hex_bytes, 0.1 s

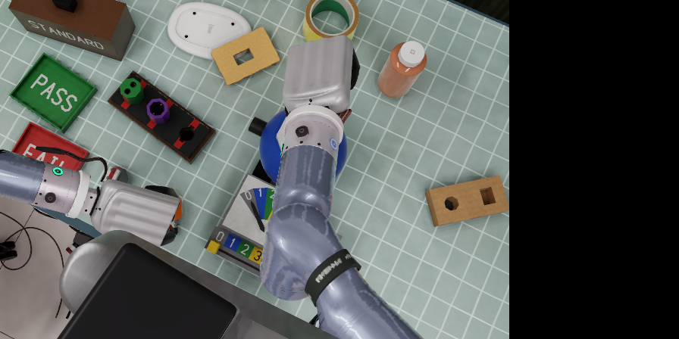R 76 768 270, -2 100 6, -1 -6 100, 25, tips -13 73 144, -28 112 143, -27 76 81, -46 83 80, -63 89 75. L -159 930 132, 0 100 -1, 92 -1 -40, 44, tips 13 61 145, 28 121 142, 26 80 79, 43 81 74, 61 89 69. Camera 1109, 0 98 22, 100 0 0

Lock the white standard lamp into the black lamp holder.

7FC7F980E80A802804FFF800800800800800800800800800800800800800800800800800800800800800978800800800800800800800800800800800800800800800
